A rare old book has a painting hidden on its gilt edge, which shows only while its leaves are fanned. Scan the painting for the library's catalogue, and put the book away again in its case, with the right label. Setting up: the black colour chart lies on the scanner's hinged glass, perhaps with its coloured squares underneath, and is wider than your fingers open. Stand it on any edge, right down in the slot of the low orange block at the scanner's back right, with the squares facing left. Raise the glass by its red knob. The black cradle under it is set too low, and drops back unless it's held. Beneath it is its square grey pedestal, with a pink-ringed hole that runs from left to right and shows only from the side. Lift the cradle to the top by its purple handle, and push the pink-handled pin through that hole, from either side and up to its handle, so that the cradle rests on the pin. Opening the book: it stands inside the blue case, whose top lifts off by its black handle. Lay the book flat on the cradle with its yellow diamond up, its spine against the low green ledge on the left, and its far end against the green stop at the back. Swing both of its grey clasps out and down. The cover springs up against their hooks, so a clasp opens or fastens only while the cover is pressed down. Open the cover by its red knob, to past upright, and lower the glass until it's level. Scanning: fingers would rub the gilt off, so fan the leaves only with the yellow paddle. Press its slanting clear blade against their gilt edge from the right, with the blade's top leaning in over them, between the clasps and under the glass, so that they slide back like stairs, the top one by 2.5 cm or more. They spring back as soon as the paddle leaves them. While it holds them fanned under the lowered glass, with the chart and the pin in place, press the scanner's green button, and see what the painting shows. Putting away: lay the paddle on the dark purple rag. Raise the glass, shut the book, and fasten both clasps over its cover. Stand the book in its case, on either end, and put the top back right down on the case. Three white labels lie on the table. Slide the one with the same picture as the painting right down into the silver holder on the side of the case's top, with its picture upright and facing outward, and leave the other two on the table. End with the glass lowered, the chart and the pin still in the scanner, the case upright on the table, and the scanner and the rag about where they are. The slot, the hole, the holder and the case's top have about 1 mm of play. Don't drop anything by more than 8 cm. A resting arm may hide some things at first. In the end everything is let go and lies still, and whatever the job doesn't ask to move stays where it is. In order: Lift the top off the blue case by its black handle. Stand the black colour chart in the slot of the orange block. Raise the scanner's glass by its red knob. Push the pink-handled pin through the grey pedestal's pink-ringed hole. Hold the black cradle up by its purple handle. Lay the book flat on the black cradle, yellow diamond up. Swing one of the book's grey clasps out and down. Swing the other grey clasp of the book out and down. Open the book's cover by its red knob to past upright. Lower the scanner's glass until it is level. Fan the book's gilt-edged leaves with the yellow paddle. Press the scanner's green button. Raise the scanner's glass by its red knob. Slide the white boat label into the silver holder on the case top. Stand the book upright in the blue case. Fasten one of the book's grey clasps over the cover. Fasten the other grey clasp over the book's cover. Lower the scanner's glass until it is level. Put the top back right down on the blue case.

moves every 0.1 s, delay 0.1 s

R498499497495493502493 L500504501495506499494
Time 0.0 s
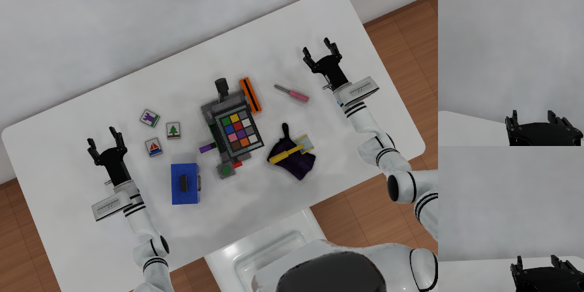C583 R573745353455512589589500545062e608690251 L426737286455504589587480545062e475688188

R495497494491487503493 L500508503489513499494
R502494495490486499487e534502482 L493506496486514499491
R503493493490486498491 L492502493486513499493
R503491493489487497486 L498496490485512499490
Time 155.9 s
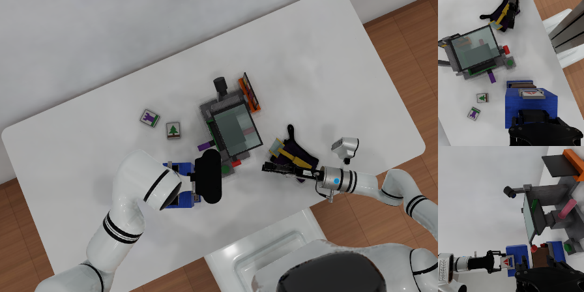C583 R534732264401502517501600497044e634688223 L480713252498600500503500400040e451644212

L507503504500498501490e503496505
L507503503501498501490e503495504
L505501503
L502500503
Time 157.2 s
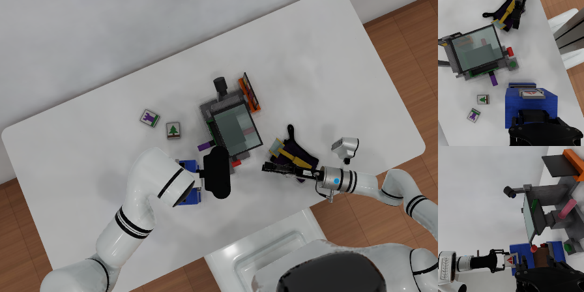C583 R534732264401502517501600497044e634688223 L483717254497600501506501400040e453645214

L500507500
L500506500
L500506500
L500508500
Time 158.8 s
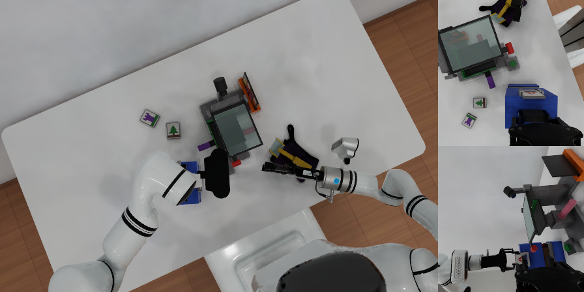C583 R534732264401502517501600497044e634688223 L483727254497600500506501400040e454650212

L500507500
L500507499
L500507500
L500506500
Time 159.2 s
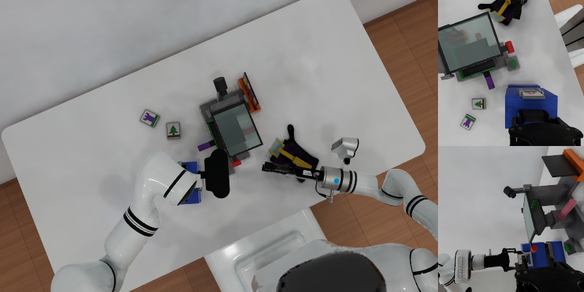C583 R534732264401502517501600497044e634688223 L483730254497600500506501400040e454652212

L500506500
L500507500
L500507500
L500507499
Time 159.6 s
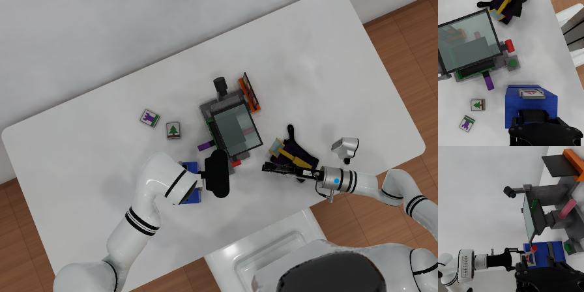C583 R534732264401502517501600497044e634688223 L483733254497600501506501400040e454653211

L500507499
L500506500
L500507500
L500507501
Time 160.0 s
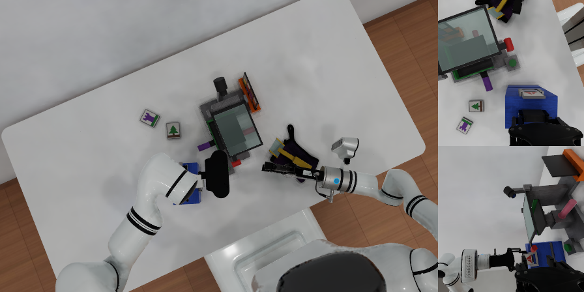C583 R534732264401502517501600497044e634688223 L483735253497600500506500400040e454654211

L500506501e501499502
L500505501
L500503501
L500503501
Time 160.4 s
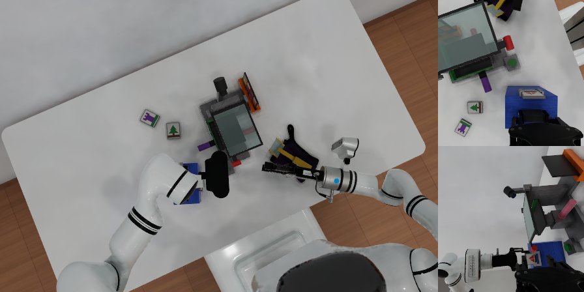C583 R534732264401502517501600497044e634688223 L483737253497600500506500400040e455655211

L500504501
L500500500
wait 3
L500500500500500500519
L500500500500500500519
L500500500500500500513
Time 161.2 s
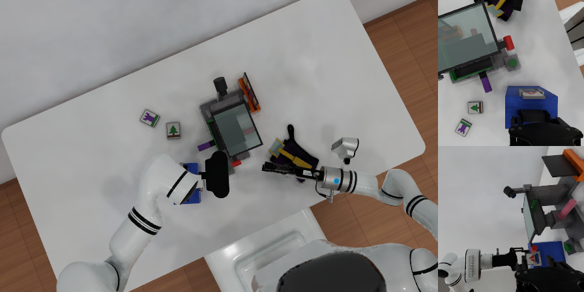C583 R534732264401502517501600497044e634688223 L483737253497600500506501400049e454655211

hold
hold
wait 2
L500490500
L500479500
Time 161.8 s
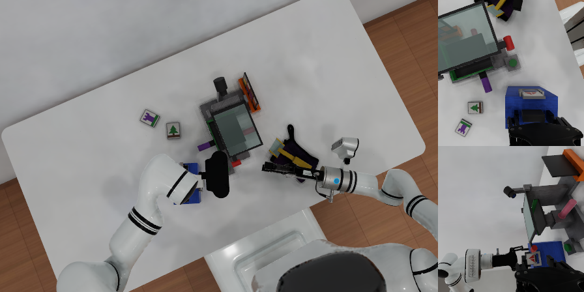C583 R534732264401502517501600497044e634688223 L483737253497600500506501400056e454654211

L494472499
L489471496
L477469491
L469467486
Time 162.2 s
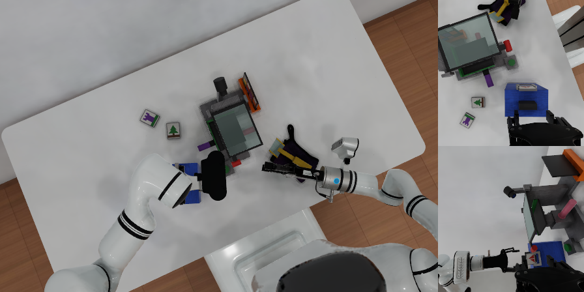C583 R534732264401502517501600497044e634688223 L481726252498600501506501400056e451649210

L476481490
L490495496
hold
hold
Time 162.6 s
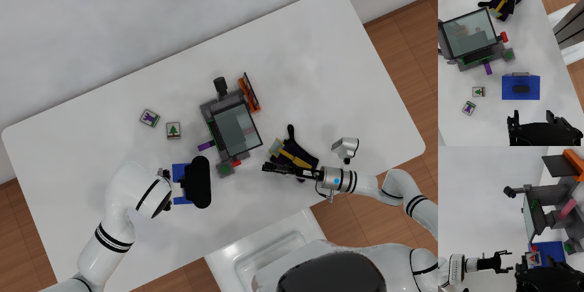C583 R534732264401502517501600497044e634688223 L474720249497600501506501400056e447645206

hold
hold
hold
hold
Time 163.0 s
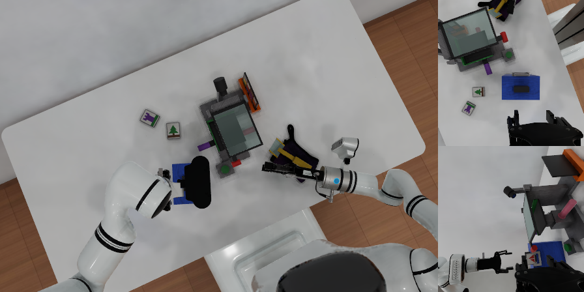C583 R534732264401502517501600497044e634688223 L474720249497600501506501400056e447645206

hold
hold
hold
hold
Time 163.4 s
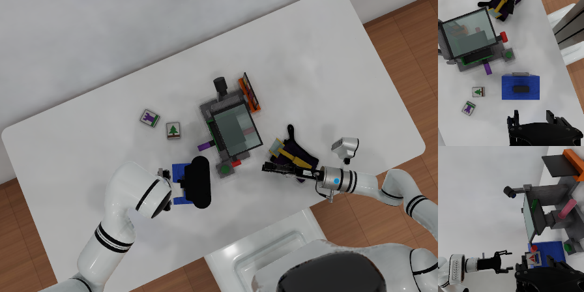C583 R534732264401502517501600497044e634688223 L474720249497600501506501400056e447645206

hold
hold
hold
hold
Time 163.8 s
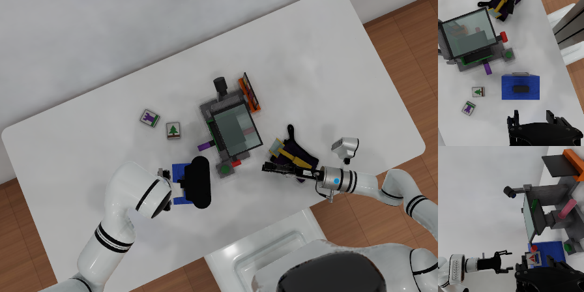C583 R534732264401502517501600497044e634688223 L474720249497600501506501400056e447645206

done
